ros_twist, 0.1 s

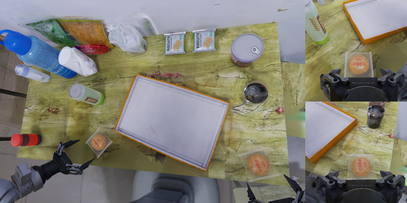R 190 -372 75, 54 19 -82, 33 -94 0, 102. L 234 254 75, 43 -38 -82, -66 -75 0, 102. Camera 310 -203 719, 17 28 -94, 5 -96 -28

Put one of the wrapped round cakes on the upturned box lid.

right_twist: {linear: {x: 0.053, y: 0.023, z: -0.069}, angular: {x: 0.00, y: 0.00, z: 0.00}}
right_gripper: {position: 0.102}
left_twist: {linear: {x: 0.048, y: -0.029, z: -0.071}, angular: {x: 0.00, y: 0.00, z: 0.00}}
left_gripper: {position: 0.102}
